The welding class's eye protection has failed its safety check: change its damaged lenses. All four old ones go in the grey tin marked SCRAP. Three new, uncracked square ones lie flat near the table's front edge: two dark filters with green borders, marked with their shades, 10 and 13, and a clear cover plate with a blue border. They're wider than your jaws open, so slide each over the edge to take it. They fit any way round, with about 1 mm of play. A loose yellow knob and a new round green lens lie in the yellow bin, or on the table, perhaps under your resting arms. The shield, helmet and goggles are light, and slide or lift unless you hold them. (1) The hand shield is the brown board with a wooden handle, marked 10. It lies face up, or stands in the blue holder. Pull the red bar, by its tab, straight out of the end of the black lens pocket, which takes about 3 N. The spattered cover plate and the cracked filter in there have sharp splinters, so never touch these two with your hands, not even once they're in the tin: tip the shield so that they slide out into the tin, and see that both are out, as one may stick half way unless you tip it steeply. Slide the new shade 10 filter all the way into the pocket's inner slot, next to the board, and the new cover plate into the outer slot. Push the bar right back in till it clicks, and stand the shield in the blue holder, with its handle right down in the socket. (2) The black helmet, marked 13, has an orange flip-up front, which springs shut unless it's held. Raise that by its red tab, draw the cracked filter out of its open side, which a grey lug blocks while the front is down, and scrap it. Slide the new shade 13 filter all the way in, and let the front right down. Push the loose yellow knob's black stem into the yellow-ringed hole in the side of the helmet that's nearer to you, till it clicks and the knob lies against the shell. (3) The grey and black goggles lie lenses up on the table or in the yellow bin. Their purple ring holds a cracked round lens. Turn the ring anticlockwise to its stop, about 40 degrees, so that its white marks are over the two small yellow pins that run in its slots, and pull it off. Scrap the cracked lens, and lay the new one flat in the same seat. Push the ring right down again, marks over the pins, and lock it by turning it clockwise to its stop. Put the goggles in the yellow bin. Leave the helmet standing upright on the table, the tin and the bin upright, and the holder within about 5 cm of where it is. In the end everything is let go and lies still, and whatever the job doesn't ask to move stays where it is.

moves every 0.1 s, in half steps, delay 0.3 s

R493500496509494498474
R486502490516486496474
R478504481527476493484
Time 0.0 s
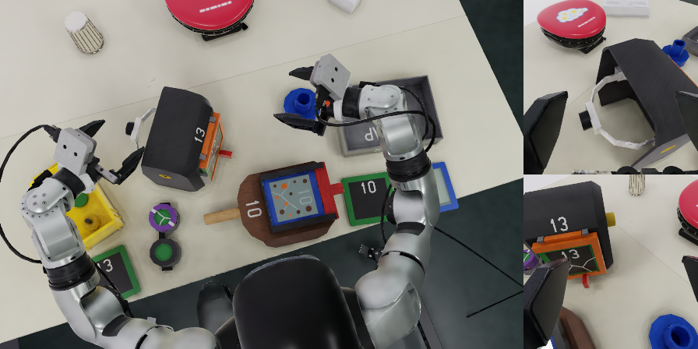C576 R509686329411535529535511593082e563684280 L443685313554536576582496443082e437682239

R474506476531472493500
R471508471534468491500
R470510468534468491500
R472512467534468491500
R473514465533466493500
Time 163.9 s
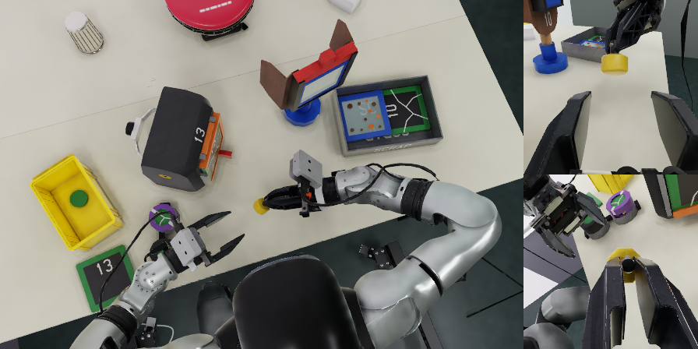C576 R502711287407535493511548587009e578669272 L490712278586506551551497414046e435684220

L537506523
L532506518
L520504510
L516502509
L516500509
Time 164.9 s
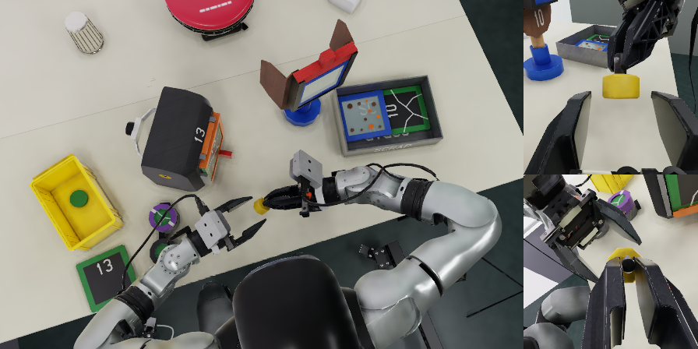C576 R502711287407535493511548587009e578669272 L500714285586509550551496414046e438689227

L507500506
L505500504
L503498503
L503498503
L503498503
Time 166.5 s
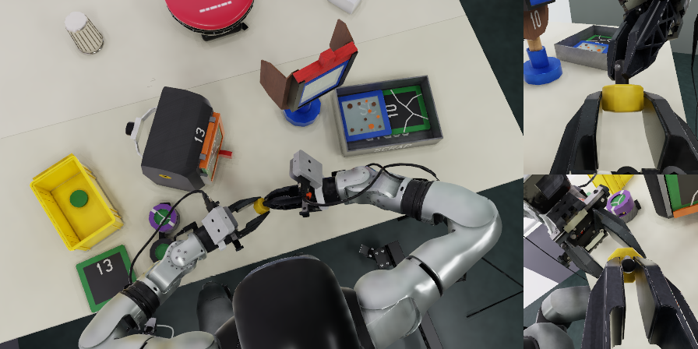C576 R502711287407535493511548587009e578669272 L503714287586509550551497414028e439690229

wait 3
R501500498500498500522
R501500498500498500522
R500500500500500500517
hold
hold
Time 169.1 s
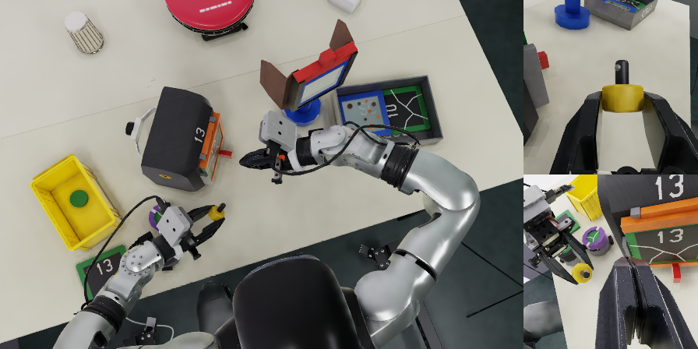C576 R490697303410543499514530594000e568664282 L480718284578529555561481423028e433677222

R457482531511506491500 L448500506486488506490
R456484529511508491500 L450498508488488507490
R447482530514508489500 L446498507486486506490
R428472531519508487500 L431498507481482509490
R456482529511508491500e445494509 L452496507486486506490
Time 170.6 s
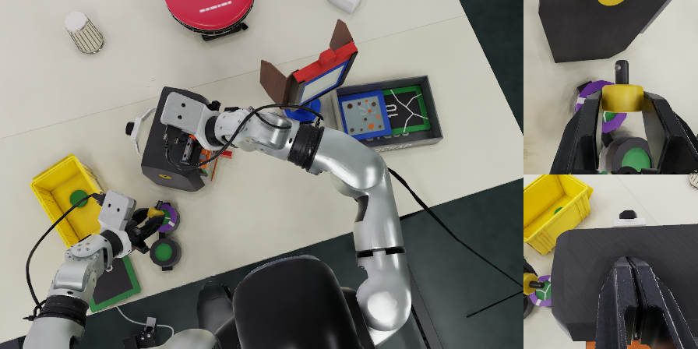C576 R459693315421558520527503596000e534661289 L451718285551566555586467461028e431662222

R502514501 L509486519494488507490
R502514501 L507486519496490505490
R504516499 L507486519497490503490
R504516499 L503486518499492504490
R504522499 L500488515501494502490e500514506
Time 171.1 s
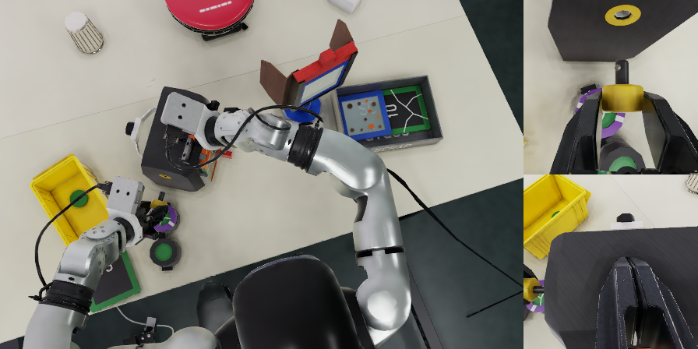C576 R459694316420556521527502596000e534662289 L453717288539576552592471474028e431662226

R504528499500500494500 L495490511e499514502
R504528499500500494500 L495488511
R507528498500500492500 L490484514506496502490
R507526496498500491500 L492490512
R507526496499500489500 L493494508
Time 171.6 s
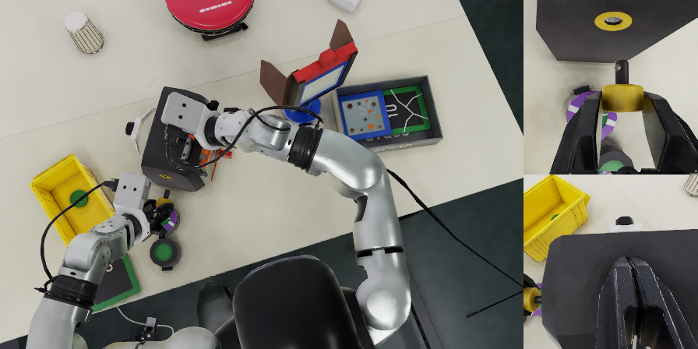C576 R458694316419554522527502596000e535663289 L455716289537578551593471478028e431664227

R509526497497500489500 L496496505
R509526497497500489500 L499496504
R507526496499498489500
R507526496499498489500
R507526496499500489500
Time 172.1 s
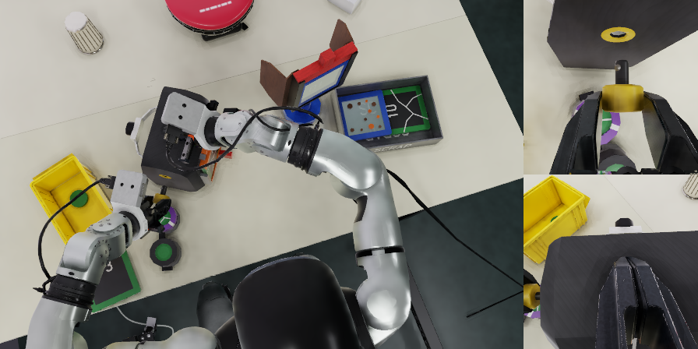C576 R458694316418553522527501596000e535663289 L455715290535577553593472478028e431664227

R507526496497500491500
R507526496497500491500
R507526496497500491500 L499500502
R507526496497500489500 L500498506498500501490
R508526494497500489500 L499496512
R510528495497500489500 L498494514496500501490
R510526495497500491500 L497498510
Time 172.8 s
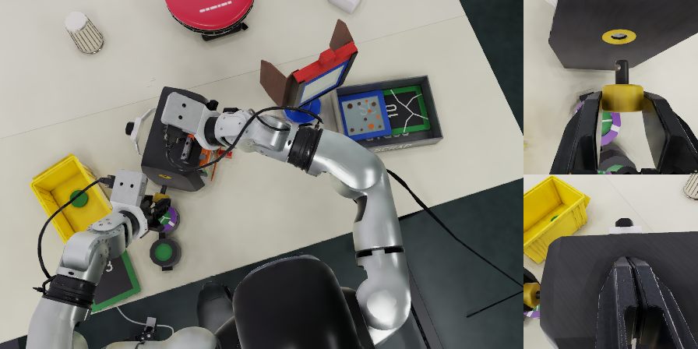C576 R458694316418553522527501596000e535663289 L454715291535577553594472479028e431665228

R509526497497500491500 L498500508
R509526497497500491500 L500502506
R509526497497500491500 L500502508
R509526497497500491500 L500502508
R509526497497500491500 L500500508
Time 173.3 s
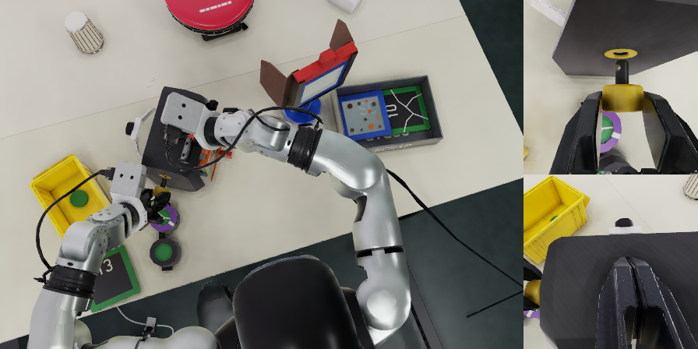C576 R458694316418553522527501596000e534663289 L454714293535578552594472479028e431666231

R509526497497500491500 L500500508e503516511
R509526497497500489500 L499500510e503518511
R509526497497500489500 L499498510
R510526495497500489500 L499498504
R509526497497500491500
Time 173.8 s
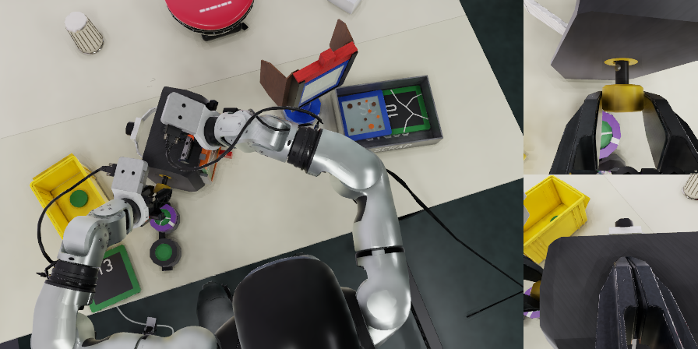C576 R458694316418553522527501596000e534663289 L455714295535578551593471479028e432667233

R508526494497500491500
R509526497497500491500
R509526497497500491500
R509526497497500491500
R509526497497500491500
R509526497497500489500 L500500508
R509526497497500489500 L500498513
R509526497497500489500 L502498513
R510526495497500491500 L502498513
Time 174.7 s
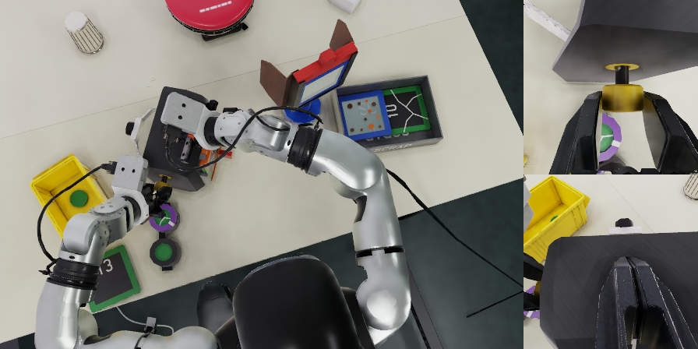C576 R458694316418553522527501596000e534663289 L455714296535579551594472479028e432669234

R510526495497500491500 L502498515
R508526494497500491500 L503498518
R509526497497500489500 L502498515
R509526497497500489500 L500498508
R510526495497500491500 L500498506
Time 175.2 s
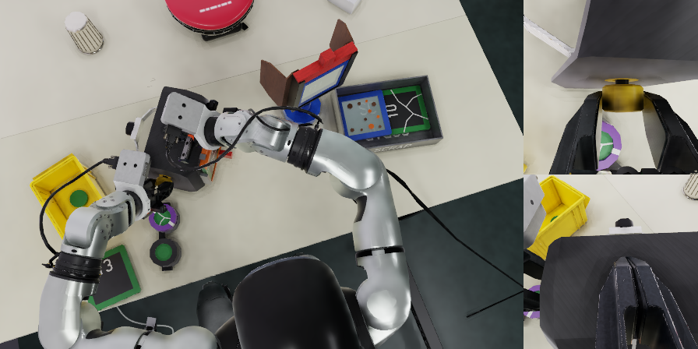C576 R458694316418553522527501596000e534663289 L456714298535578551594471479028e433669236

R510526495497500489500 L503498505
R510526495497500491500 L503498505
R510526495497500489500 L503496505
R510526495497500491500 L503498505
R509526497497500489500 L501498504e501510502
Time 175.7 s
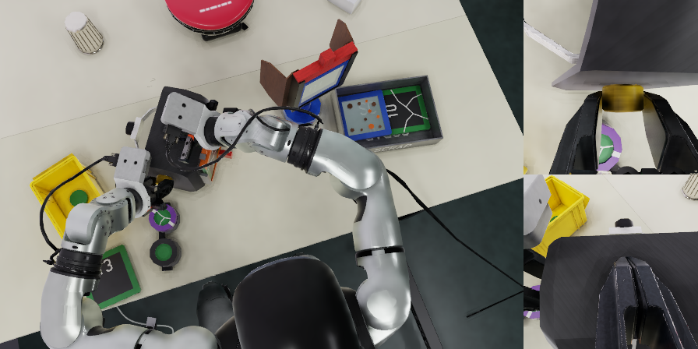C576 R458694316418553522527501596000e534663289 L456714299536579550593471479028e433670237

R510526495497500491500 L501498504
R510526495497500491500 L501496504
R509526492497498491500
R508526494497498489500
R508526494495498490500
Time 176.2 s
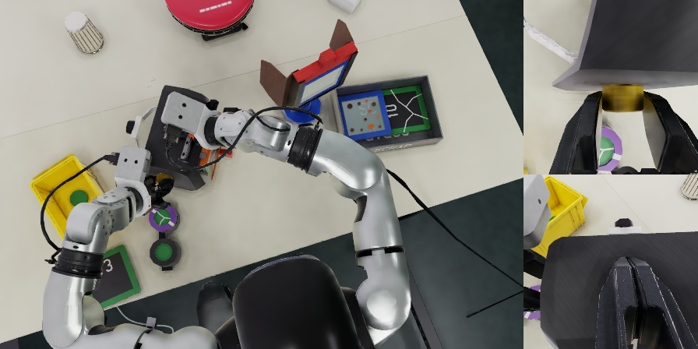C576 R458694317418553523528500596000e535663289 L456714300535579551594472479028e433671238

R508526494495498490500 L502498501500500500518
R509526492497498489500 L500498500502500501518
R509526492497498489500 L500498500500500500515
R509526492497498489500 L502504494
R508526494497500489500 L502504494
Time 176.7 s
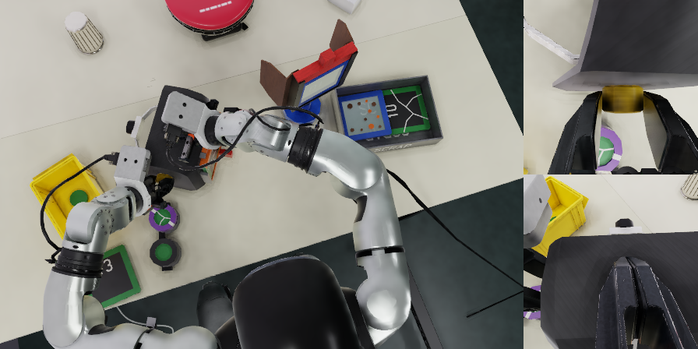C576 R458694317418553523527501596000e535663289 L455714300535578552594472480036e433671238

R508526494497500489500 L501504496
R508526494497500489500 L499504496
R509522492497498489500 L499504498
R509518492497498489500
R509502492497498491500 L499502496
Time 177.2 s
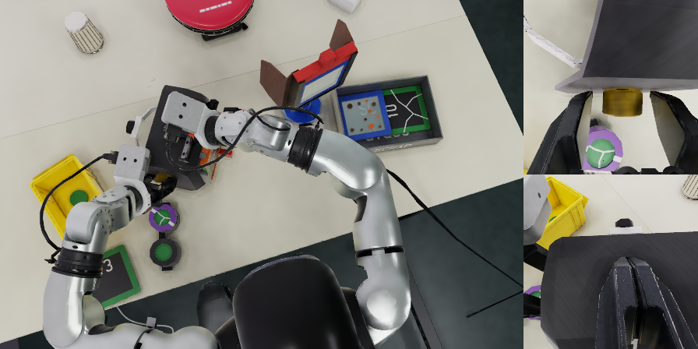C576 R458694317418553523527501596000e535663289 L455713300535578552594472479044e433671238

R508484494497500491500 L499500496
R524476490495500494500 L495500480
R537470488 L491502466
R554478480499496504500 L493502458502498501500
R562498468499494502500 L499502462506498502500
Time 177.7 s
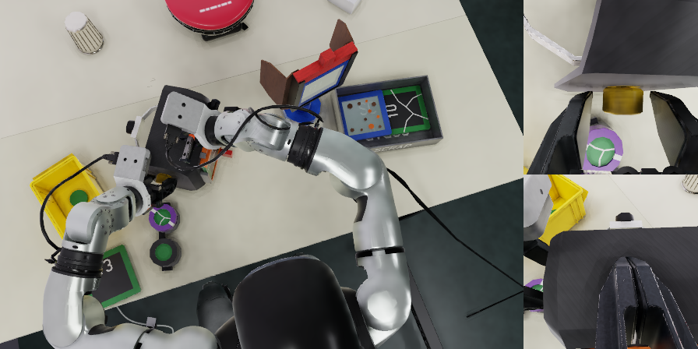C576 R460694316421557522527501596000e536661289 L455714299534579551594472479044e433671237

R565508465499494502500 L501502463506498502500e495500455
R559512457501494502540 L501510461506494508529e496502451
R555516456503494503540 L502516457508490515529
R555520456504494501540 L499520454509488519517
R545526453505498504536 L503518453509484517500
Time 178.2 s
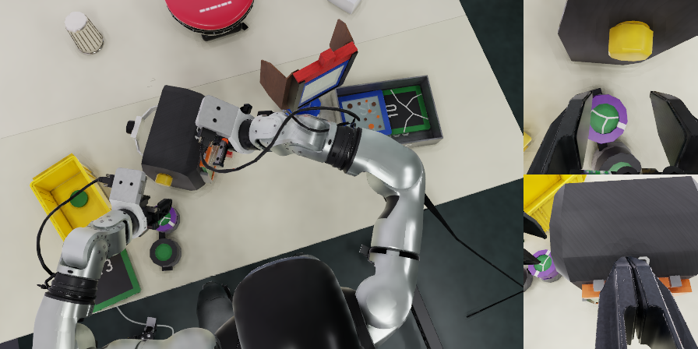C576 R474694313422559521528503596005e550661289 L453717290531580551595474482050e431669228

R540532449505500506523 L501516454508482517500
R532536447504500507510 L503516455506480516500
R520538447506502508500 L503516453504478514500
R508546446507506506500 L505516449500476513500
R502550444507506506500 L501514446499476512500
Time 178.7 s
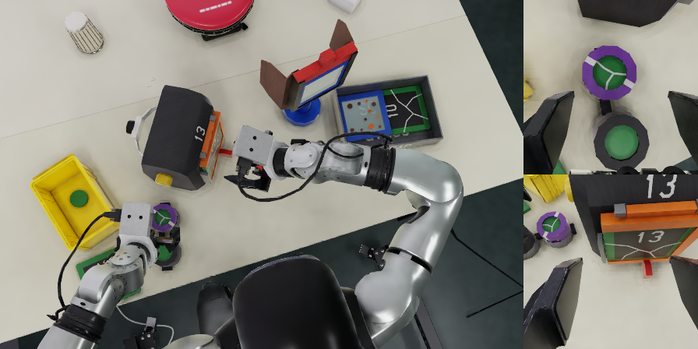C576 R487702303422559521529503596064e564666284 L452723278514582555599488493072e431666217

R497548445507508506500e505558485 L503508468500484508500
R492548441507508506500e498566485 L502504486501494504500e501506490
R487542444507508506500 L501502496
R489522466509504505500 L500504492
R493522467506504502500 L500504492
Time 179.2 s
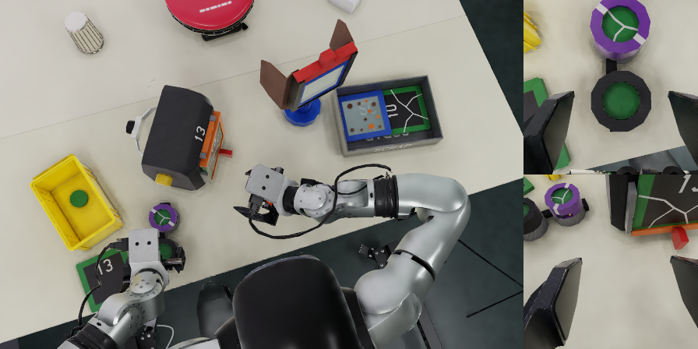C576 R490715291422557527535504594064e569674280 L452726268498583556600497508072e432663213

R495522467504504501500 L502504492
R494522463501504502500 L502504492
R496518470 L502504494
R495512474503502503500 L499504496
R495510476 L501502498
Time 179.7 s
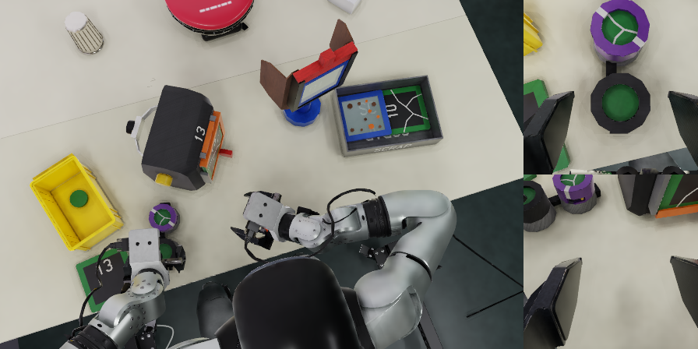C576 R489722283423555533540502592064e567684277 L452725268498582557600497508072e432664212

R494508477
R496508478499500502500
R496508478
R496508478499500502500
R496504484
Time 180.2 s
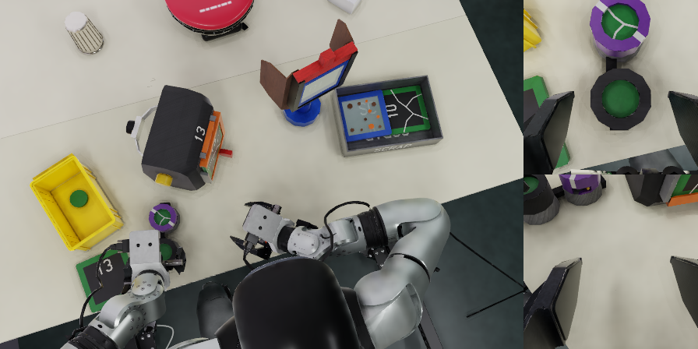C576 R489725280424554536543501590064e566689275 L452726268498583556600497508072e432664212

R496502486
R497500491
R497500491
R497500491
R497500491
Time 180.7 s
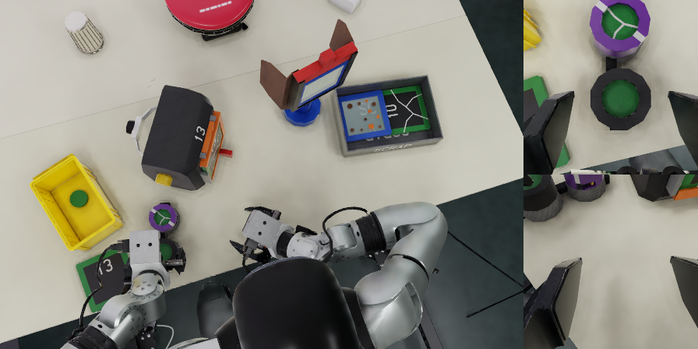C576 R489726278424554537544501590064e566690274 L452726268498583556600497508072e432664212

R498500491
R499500496
R499498496
hold
hold
hold
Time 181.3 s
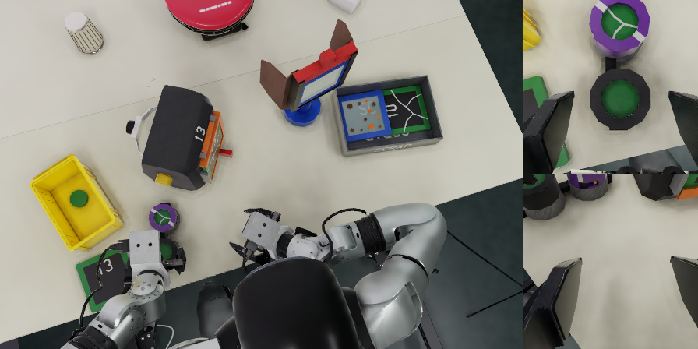C576 R489726277424553536544501590064e566691274 L452726268498583556600497508072e432664212

hold
L500512500
L499522502
L496522501
L492520498
L494518498
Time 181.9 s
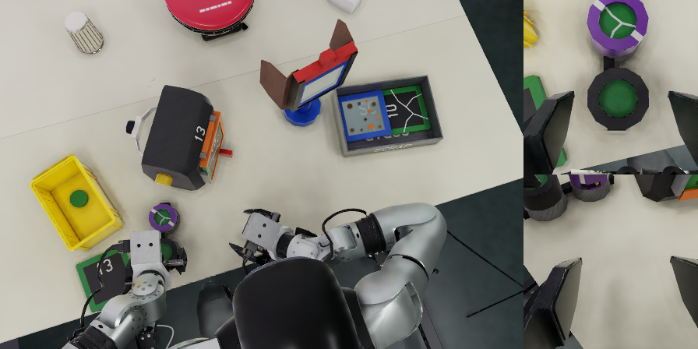C576 R488726277423553536543501590064e566691274 L453727268499583556600496508072e432665212

L498520499
L496518501
L496518499
L496516501
L496512499
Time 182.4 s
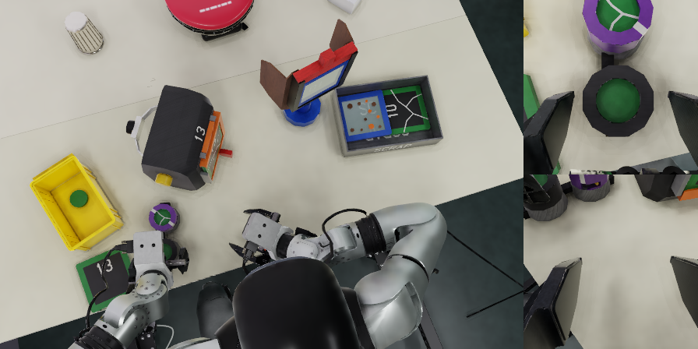C576 R488726277423553536543501590064e566691274 L453731268499583556600496508072e433670211

L496506501
hold
hold
hold
hold
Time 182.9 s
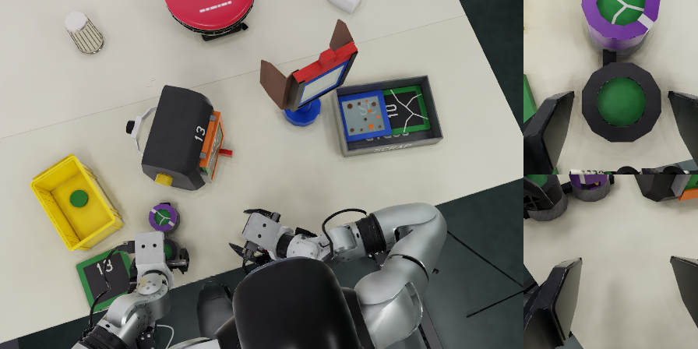C576 R488726277423553536543501590064e566691274 L452734268498583556600497508072e433673211

L500500500500500500460
L500500500500500500460
L500500500500500500460
L500500500500500500460
L500500500500500500460
L500500500500500500460
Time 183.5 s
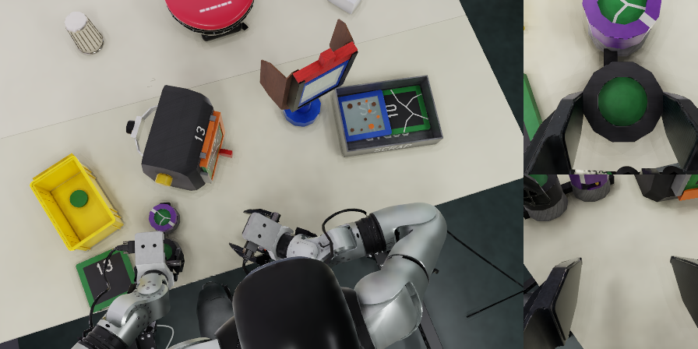C576 R488726277423553536543501590064e566691274 L452734268498583556600497508054e433673211

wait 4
L500486500
L500474500
L508466502501508498490
L515468505501514498490
L523478507501526498490
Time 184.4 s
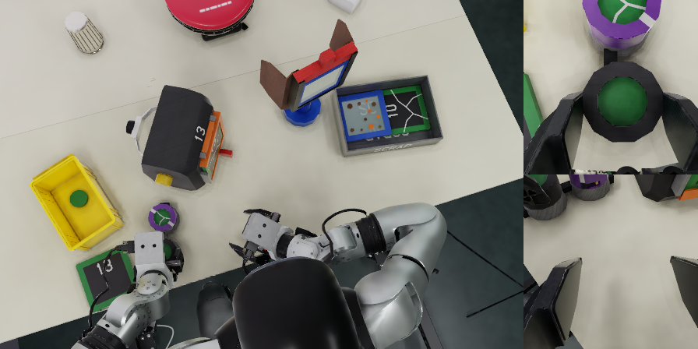C576 R488726277423553536543501590064e566691274 L452733268497583556600498508054e433672211

L527490506501536498490
L527496506500542500490
L526498505501544502490
L524500503499542502490
L524502503499542502490
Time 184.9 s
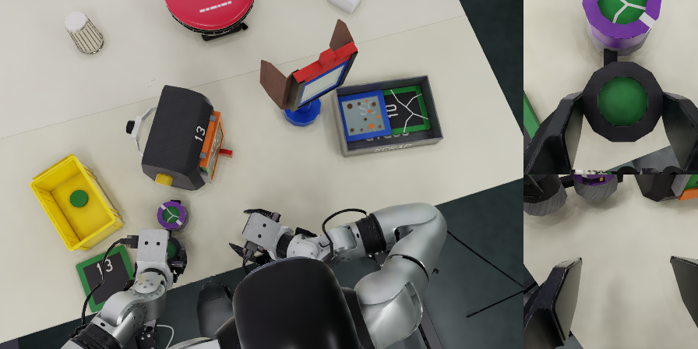C576 R488726277423553536543501590064e566691274 L456728268508583555600496491054e432667213

L524500505499542502490
L524502505499542502490
L524502503499542502490
L524502503499542502490
L522504502499540502490
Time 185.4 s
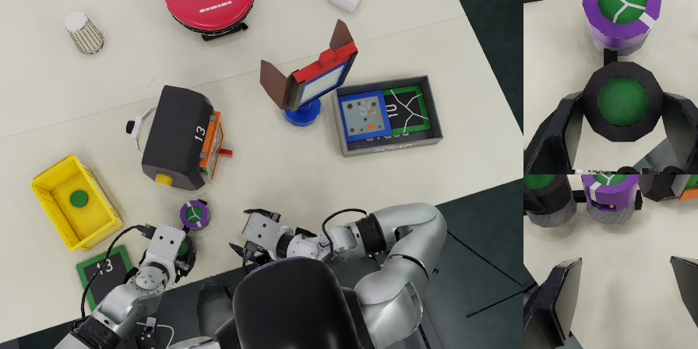C576 R488726277423553536543501590064e566691274 L462728269525583550591497459054e432668215

L522508502499538502490
L514514502499526502490
L506518502500514500490
L500518500500506500490
L501512504
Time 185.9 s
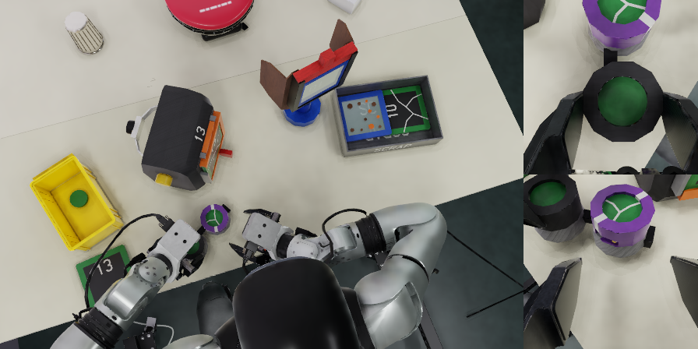C576 R488726277423553536543501590064e566691274 L468729270539583540575497434054e432671217

L501510502
L501512502
L501512504
L503508503
hold
